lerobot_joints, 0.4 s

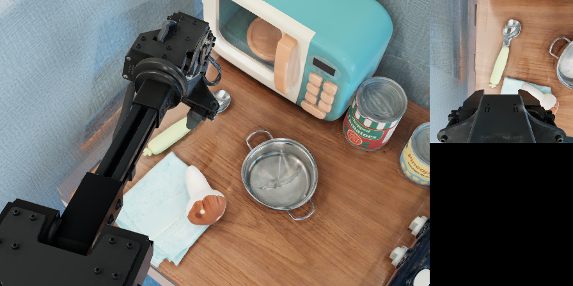R joints 24 20 -2 8 72 12, 334 169 118, -3 13 -99, 14 -98 -13, 46. Camera 85 -103 770, 33 28 -90, 65 -76 0
{"j1.pos": 23.8, "j2.pos": 19.8, "j3.pos": -2.4, "j4.pos": 8.4, "j5.pos": 71.8, "j6.pos": 12.0, "grip.pos": 82}

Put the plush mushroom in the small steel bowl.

{"j1.pos": 22.4, "j2.pos": 16.8, "j3.pos": 2.9, "j4.pos": 5.9, "j5.pos": 71.5, "j6.pos": -5.1, "grip.pos": 81}
